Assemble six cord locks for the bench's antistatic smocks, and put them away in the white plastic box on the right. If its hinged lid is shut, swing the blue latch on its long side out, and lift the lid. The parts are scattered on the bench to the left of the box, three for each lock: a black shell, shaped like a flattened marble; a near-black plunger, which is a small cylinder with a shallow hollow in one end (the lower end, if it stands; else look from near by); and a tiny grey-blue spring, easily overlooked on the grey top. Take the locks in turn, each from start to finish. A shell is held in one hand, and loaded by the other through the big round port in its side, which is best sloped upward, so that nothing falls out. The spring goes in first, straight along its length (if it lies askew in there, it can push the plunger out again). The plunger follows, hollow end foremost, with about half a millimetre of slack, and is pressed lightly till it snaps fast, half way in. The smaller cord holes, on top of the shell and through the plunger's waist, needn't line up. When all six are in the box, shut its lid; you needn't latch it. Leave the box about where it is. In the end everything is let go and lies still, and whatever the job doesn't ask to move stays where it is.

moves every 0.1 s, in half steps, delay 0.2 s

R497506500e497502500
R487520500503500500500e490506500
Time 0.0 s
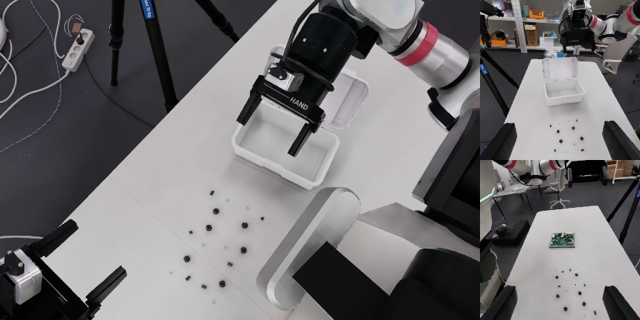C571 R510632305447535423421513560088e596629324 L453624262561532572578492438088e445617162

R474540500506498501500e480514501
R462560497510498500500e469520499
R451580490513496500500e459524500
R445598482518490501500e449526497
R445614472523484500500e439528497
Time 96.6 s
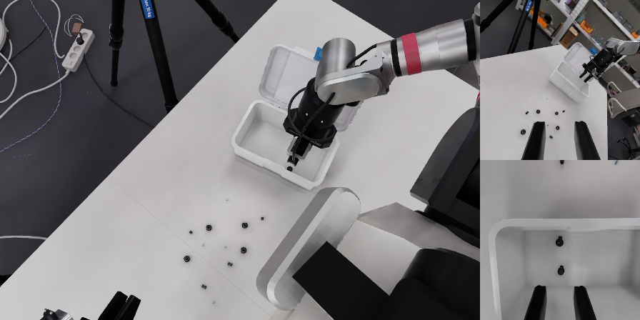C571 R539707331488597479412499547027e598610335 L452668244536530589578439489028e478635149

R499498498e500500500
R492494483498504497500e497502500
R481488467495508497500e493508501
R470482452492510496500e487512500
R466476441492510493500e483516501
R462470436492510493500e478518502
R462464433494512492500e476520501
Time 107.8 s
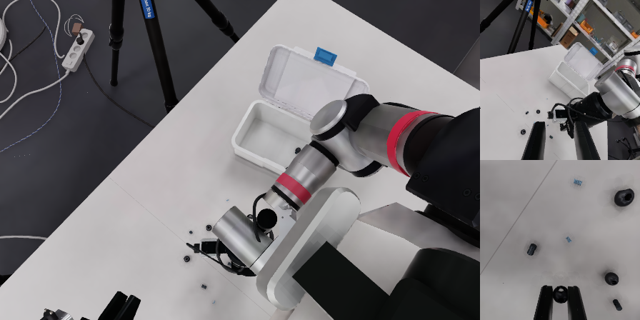C571 R504727267500600499498501600014e548644309 L452668244536530589578439489028e478635149

R513486484475504491490e527506502
R511480481470506491490e532506502
R505474481464504493490e537508501
R499466486460506498490e542508502
R495460494457508504490e548506503
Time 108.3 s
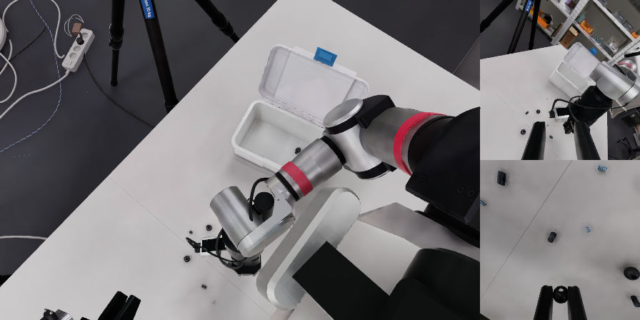C571 R506723262507597477500523597014e554645310 L452668244536530589578439489028e478635149

R487452500453508509490e551504503
R482444512454510516490e552502502
R478438527457514524490e557502501
R475434543462516530490e560500501
R474432557467516536490e558496500
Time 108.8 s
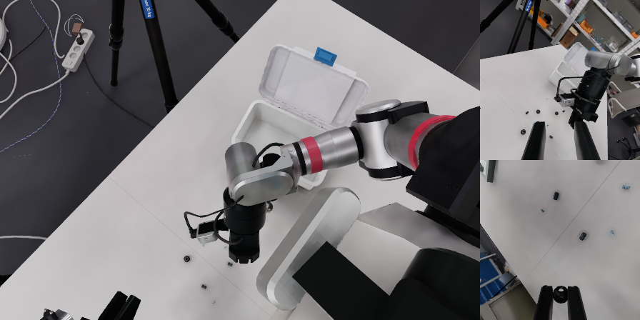C571 R503710263497581441501559581014e566646310 L452668244536530589578439489028e478635149

R478428571471518541490e558494500
R483426585478520543490e559492497
R489428593486522544490e556490496
R496428595492522545490e554488498
R503430594498522542490e550486496
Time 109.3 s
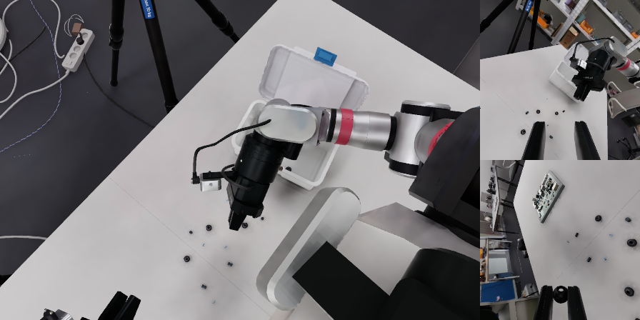C571 R497691280463555425485576563014e580645310 L452668244536530589578439489028e478635149

R509434592503520539490e545486495
R513440584505518535490e539488497
R517448573505516529490e533488497
R516458559506514523490e528490496
R514468543506510518490e520492497
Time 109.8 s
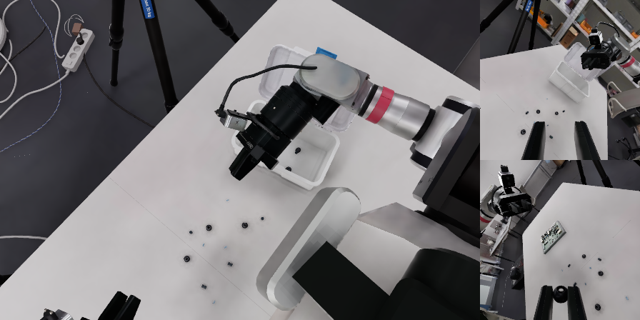C571 R498673303434536434469567567014e592642310 L452668244536530589578439489028e478635149

R509482524505506509490e512494498
R505494509e504498499
hold
hold
hold
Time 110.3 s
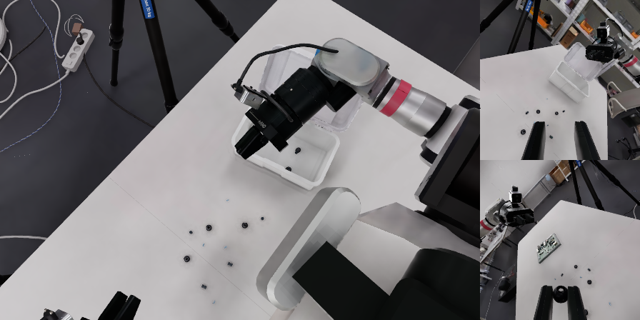C571 R500667311427531439467562571014e596640309 L452668244536530589578439489028e478635149

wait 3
L503504500e498502501
L514516504494504499500e497504505
L529532508489510499500e495506509
L543544512486516501500e492508516
L556556512481520502500e492512519
L566566509477524503500e492514522
L573574506474528506500e490514526
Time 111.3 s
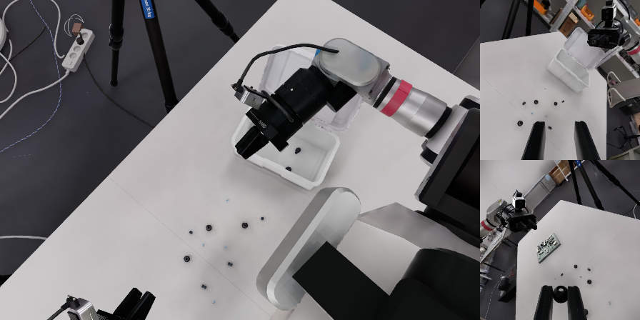C571 R500667311427531439467562571014e596640309 L459676245542538582578439488028e477636151

L577578500472530510500e488514527
L577580495469532512500e490514529
L575580489470534516500e489516532
L569580484471536521500e489514534
L559578478470536524500e487514536
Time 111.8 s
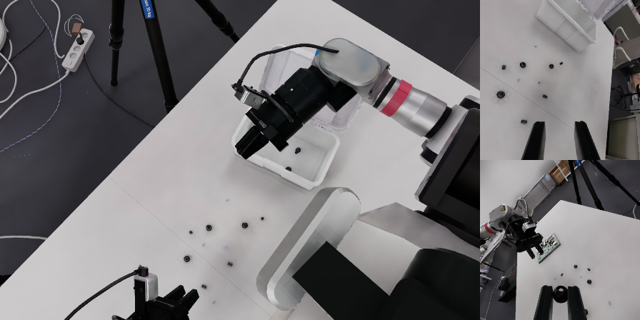C571 R500667311427531439467562571014e596640309 L479699244556564552580443483028e474639158

L548572477473536527500e487512536
L536566474475534530500e489512534
L524560476479534535500e490510533
L514552479483534536500e490508533
L503542485486532537500e489508532
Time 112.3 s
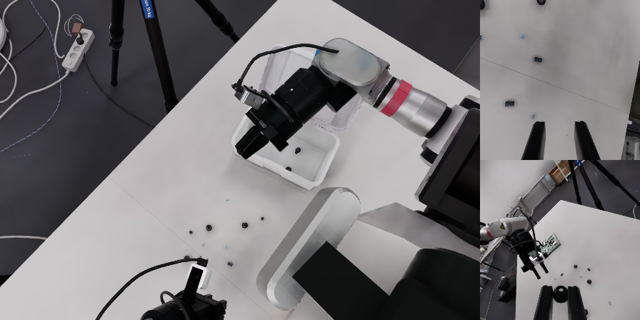C571 R500667311427531439467562571014e596640309 L489716237549585520586457472028e471642165

L494534489490528536500e489506532
L490526497495526535500e490504529
L487520500496524534500e493504526
L487514506498522530500e494504525
L486510508501518524500e495502522
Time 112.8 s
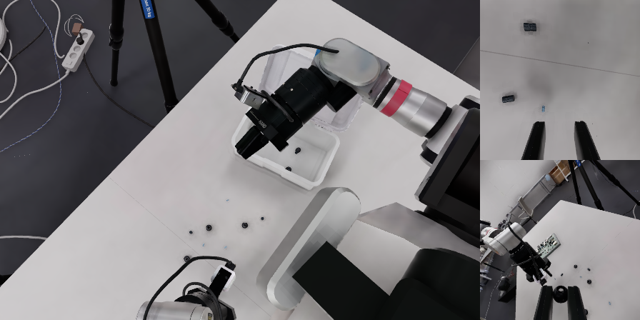C571 R500667311427531439467562571014e596640309 L487726233520598501586483453028e469644172

L487506510502514519500e495502517
L492502509501510514500e497502512
L496500508502506509500e499502508
Le498500504
hold
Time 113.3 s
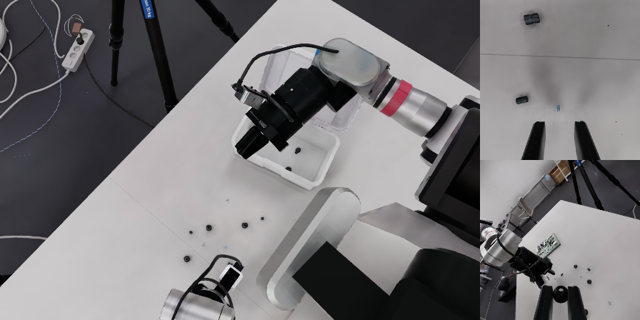C571 R500667311427531439467562571014e596640309 L484728234501600500581499442028e467644176

hold
hold
hold
L500510500500500500489
L500520497500498500489
L499524496500498500494
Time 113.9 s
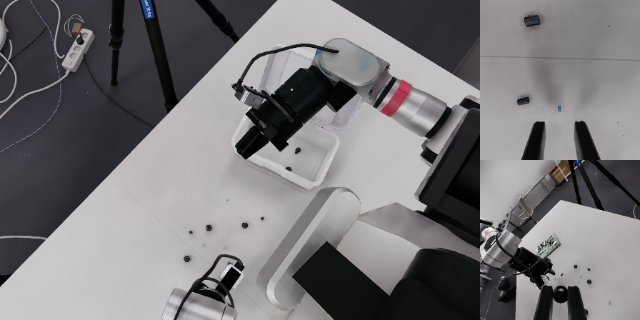C571 R500667311427531439467562571014e596640309 L484729235501600500581500441024e467644177

L501522494
L501516494
L503514498e493498511
L502514499e493498513
L497510500
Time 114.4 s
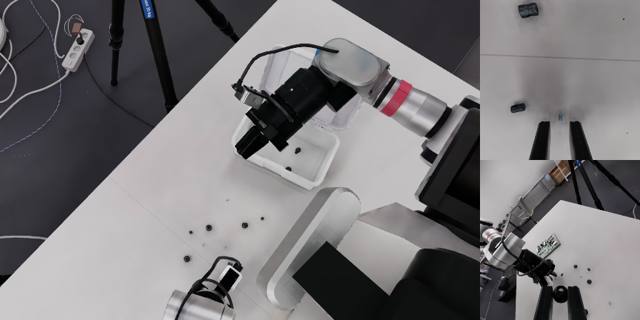C571 R500667311427531439467562571014e596640309 L484733234501600501582500442018e468645177

L499508498
L500504500
hold
L500502500500498500488
L500502500500498500488
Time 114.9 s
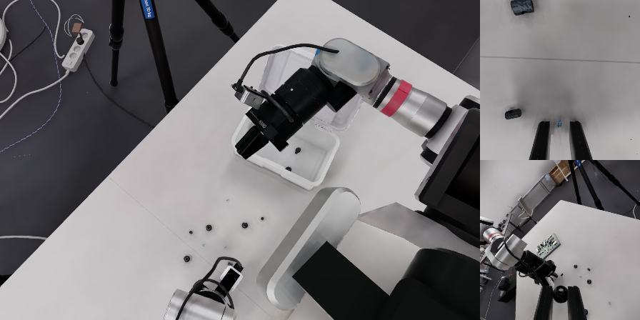C571 R500667311427531439467562571014e596640309 L484735234501600500581500442018e467645179

L500502500498500501494
hold
hold
hold
L502492499
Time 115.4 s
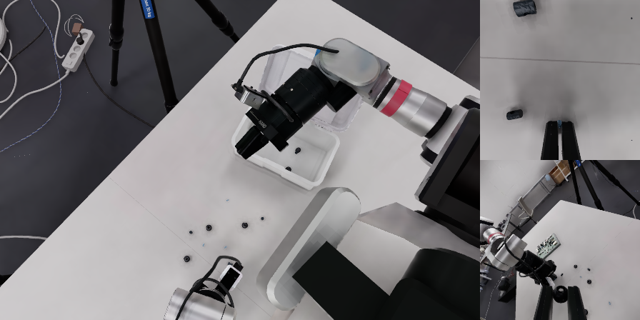C571 R500667311427531439467562571014e596640309 L483735234500600500582500442003e467645179

L500484497
L499478498
L499478498
L499476498e480488501
L497476500e476486501
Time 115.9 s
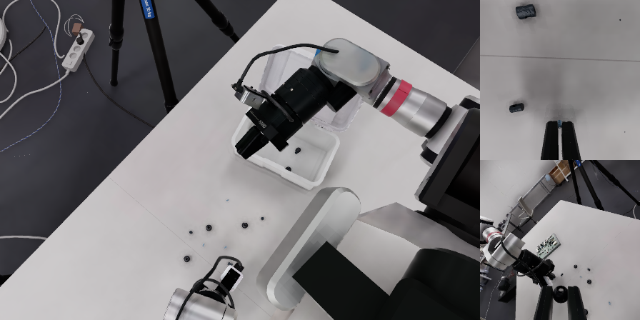C571 R500667311427531439467562571014e596640309 L484732234500600500581500442003e466644178

L496486501
hold
hold
hold
hold
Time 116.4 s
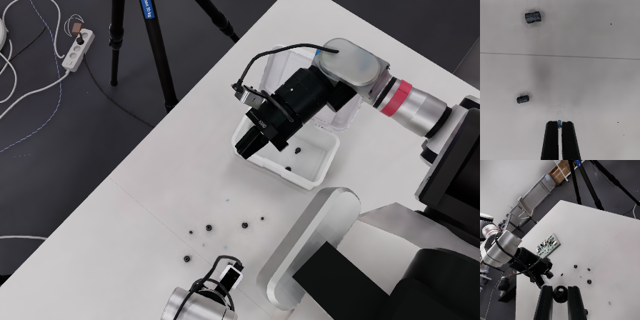C571 R500667311427531439467562571014e596640309 L484728234500600500582500442003e464642178

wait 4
L501500502e500500500
L502498509503504498500e500500500
L503496520508510497500e500500500
L505492532512516498500e501502502
L507490541514522499500e502502503
L510486551519528498500e504504505
L509482559522530498500e505504506
L509478567523534500500e505504509
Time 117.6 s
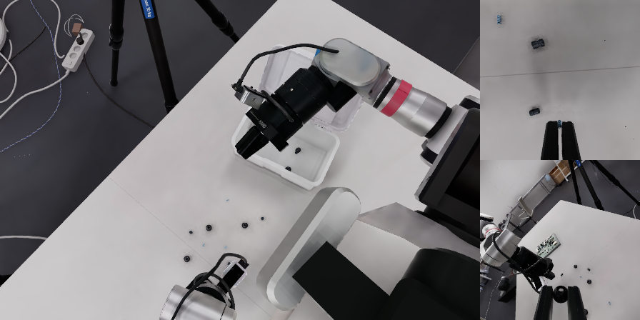C571 R500667311427531439467562571014e596640309 L485727241503600508573504431003e464643179

L512474573527538502500e505504509
L512468577531540504500e505504509
L509462579532540508500e506504508
L509456582533542510500e506506511
L510452584536544513500e506506511
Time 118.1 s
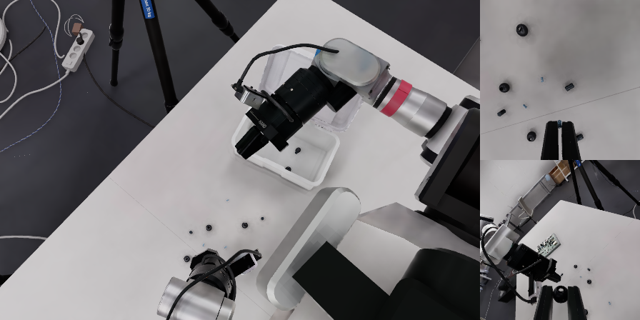C571 R500667311427531439467562571014e596640309 L487719260507595531542526413003e465643181

L509446582538544516500e506504511
L509440582538542519500e506504511
L507436579537542521500e507506512
L505432577538540526500e507506512
L504430573540536527500e506504511
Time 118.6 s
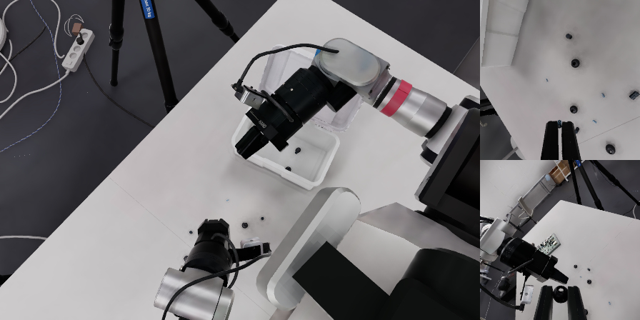C571 R500667311427531439467562571014e596640309 L489707278511583554503554416003e466644183

L503428569539536530500e506504511
L501426563538534531500e506504511
L500424558538530531500e506504511
L499426554535526531500e506504511
L499428547533522532500e506504511
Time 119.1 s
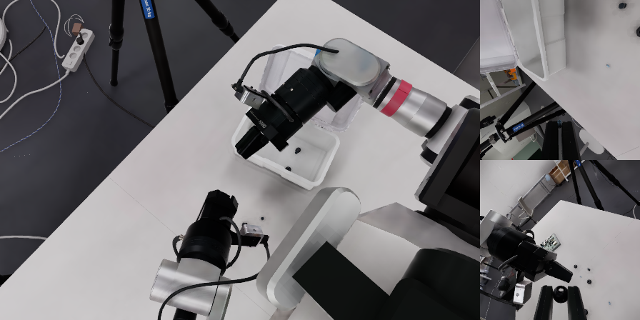C571 R500667311427531439467562571014e596640309 L490689296514564576461574445003e467645185

L500430541532520531500e506504508
L499436534529516530500e505504506
L498442530527514527500e505502506
L499448524523512523500e503502508
L498456520519508521500e502502506
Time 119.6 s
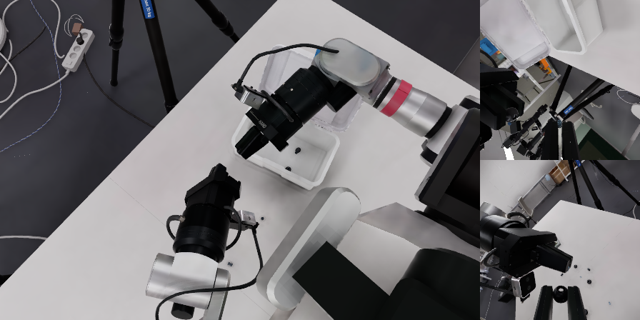C571 R500667311427531439467562571014e596640309 L490672306514545588432569476003e468646187

L498464517516506518500e504502505
L499472511512504511500e504502505
L498484507507502505500e502502503
L500492503e501500502
L501496502
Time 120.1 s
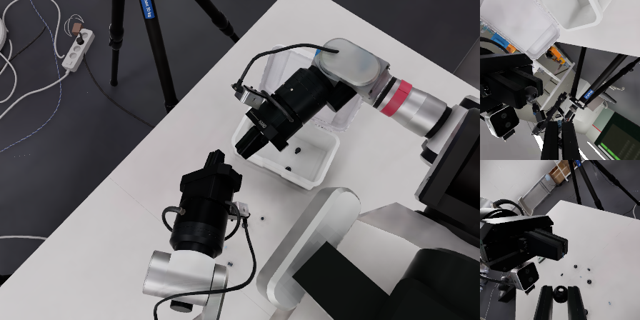C571 R500667311427531439467562571014e596640309 L489663310514534593421560490003e469647188

hold
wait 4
L505500503
L511500507
L512500506
L511502504
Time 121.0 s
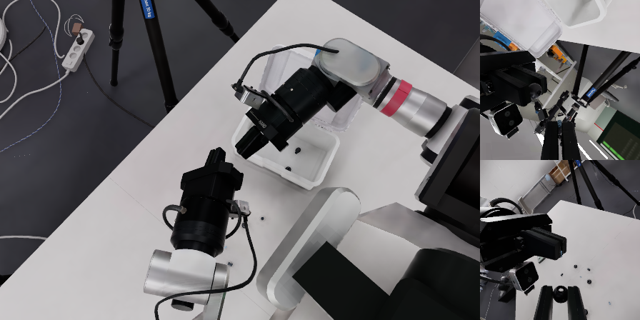C571 R500667311427531439467562571014e596640309 L490662311514533593421560491003e470647189

L508502504
L508502504e522510503
L508502504e525512503
L508502504
L507502505
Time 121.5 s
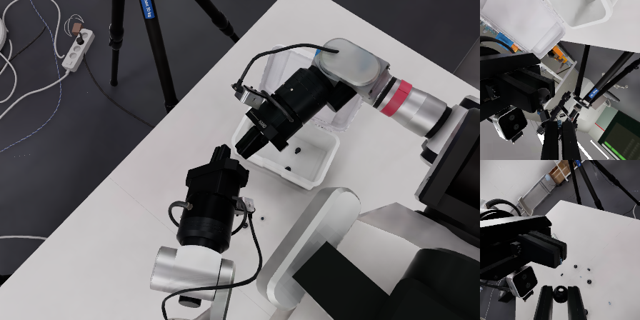C571 R500667311427531439467562571014e596640309 L493662312514533593421560491003e473649190

L507502505
L508502504
L507502502
L507502502
L507502502
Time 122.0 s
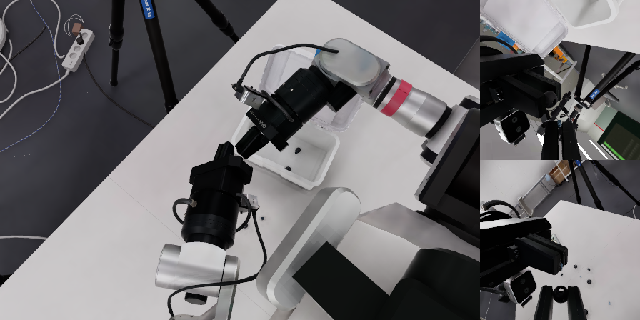C571 R500667311427531439467562571014e596640309 L494661313514533593421560490003e476650191

L508504504e521506504
L510504503e521508504
L508502504
L505502503
hold
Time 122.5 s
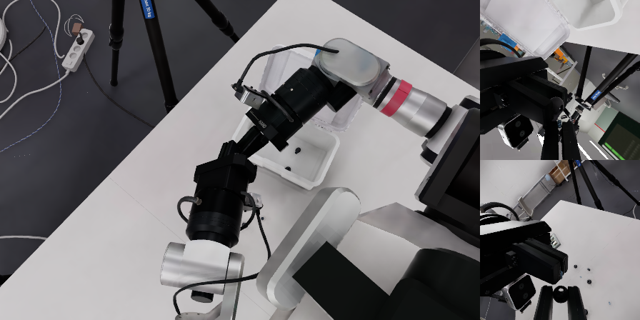C571 R500667311427531439467562571014e596640309 L496661314514533593421560490003e479651192

hold
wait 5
L503502498
L506504498
L509506498
L509506498
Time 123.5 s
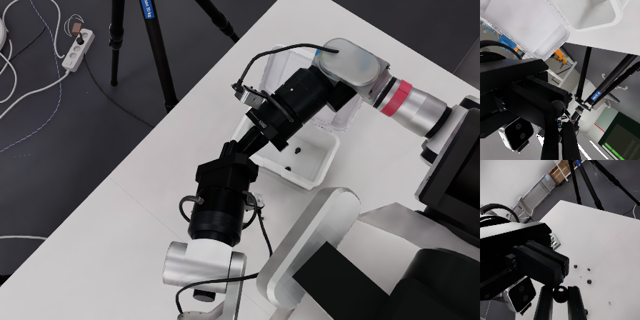C571 R500667311427531439467562571014e596640309 L497662314514533593421560490003e480651192

L506506498
L504504499
L503504498
L503504498
hold
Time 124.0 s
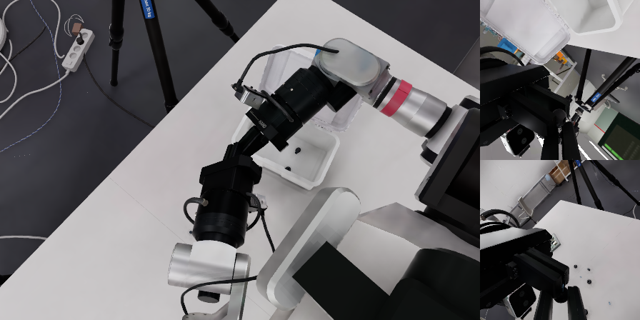C571 R500667311427531439467562571014e596640309 L498664314514533593421560490003e481651192

Le510502500
L502500499498500501515e510502500
L500500500500500500515
L503498500500500500510
L500500500
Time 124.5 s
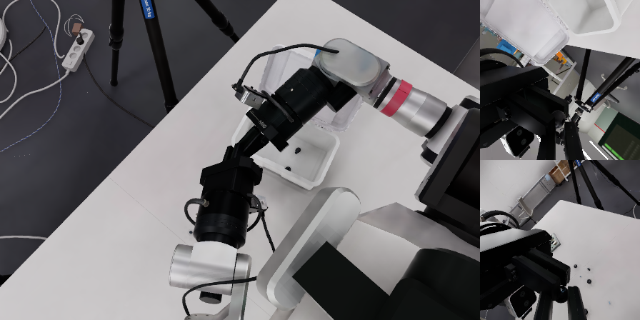C571 R501667311427531439467562571014e596640309 L499664314514534593421560490016e483652191

hold
hold
hold
L492490503
L485484507
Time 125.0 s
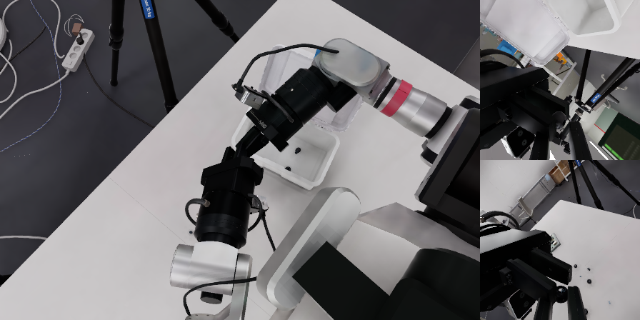C571 R501667311427531439467562571014e596640309 L499664314513534593420560490018e482652191

L482486504
L483494498
L483498495
L483498495
L488498497
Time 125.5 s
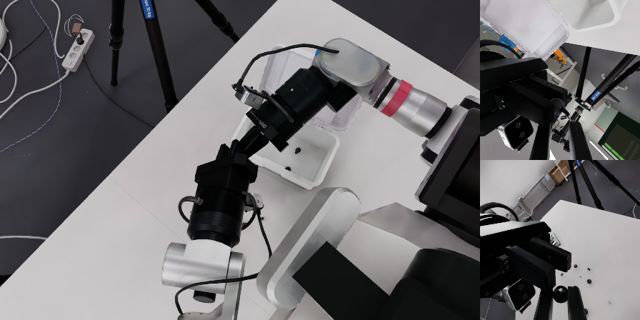C571 R501667311427531439467562571014e596640309 L495662314514534593421560490018e480651192

L490498497
L491500495
L491502495
L491502495
L491500495
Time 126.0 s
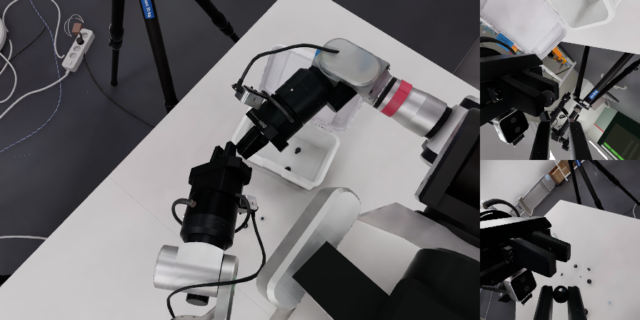C571 R501667311427531439467562571014e596640309 L493662313514534593420560490018e478650191

L491500495
L492500496
L492502496
L491502495
L491502495
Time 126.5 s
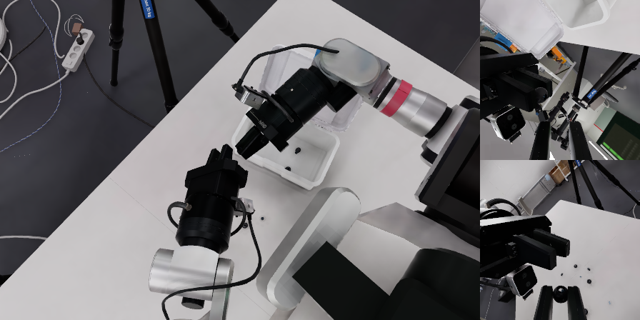C571 R501667311427531439467562571014e596640309 L491662312514534593421560490018e476650189

L491500495
L491500495
L492500496
L494500499
hold
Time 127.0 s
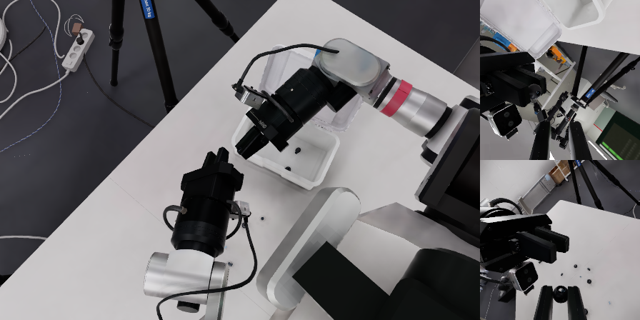C571 R501667311427531439467562571014e596640309 L489663310514534593421560490018e474649188

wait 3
L502514496496500498500e497500500
L505556483478498492500e494498499
L507610461456496484500e489496499
L505652432437492479500e483492498
L500676400424484478500e479490499
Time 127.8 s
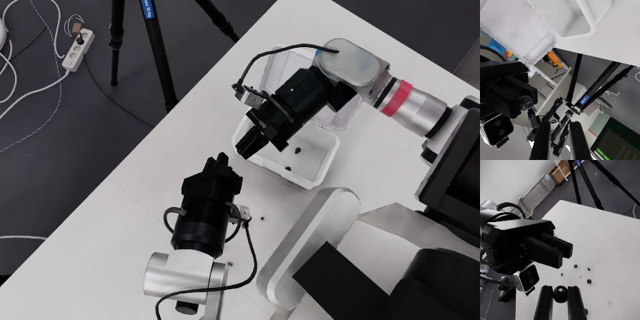C571 R501667311427531439467562571014e596640309 L490670308514543589424562482018e473648188

L488680369415476483500e476488499
L473668343412470488500e476488499
L460642330415464496500e476488499
L451612329423464505500e478488497
L452578346433468509500e480490498
